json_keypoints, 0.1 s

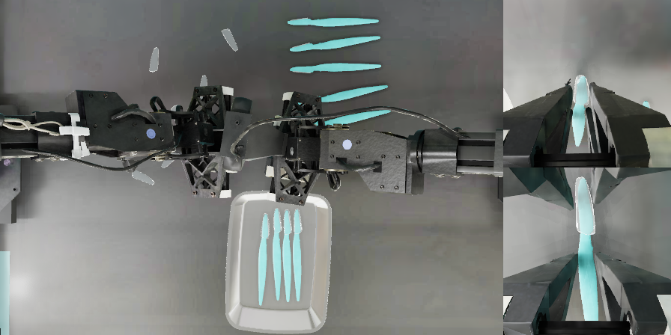R 28 -26 47, 5 33 -94, 99 -15 0, 9. L 31 25 46, 0 -40 -91, 100 -1 0, 12. Camera -12 -9 870, 1 2 -100, 1 -100 -2
{"right": {"points": [22.0, -65.8, 160.2, 13.5, -24.3, 47.0, 42.3, -28.6, 47.0]}, "left": {"points": [31.8, 73.9, 155.9, 47.6, 25.3, 46.1, 15.3, 25.6, 46.1]}}

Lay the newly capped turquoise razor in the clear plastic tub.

{"right": {"points": [22.3, -64.0, 161.2, 17.9, -23.0, 48.1, 37.7, -25.8, 48.1]}, "left": {"points": [31.8, 74.2, 155.8, 41.4, 25.7, 46.0, 21.4, 25.9, 45.9]}}
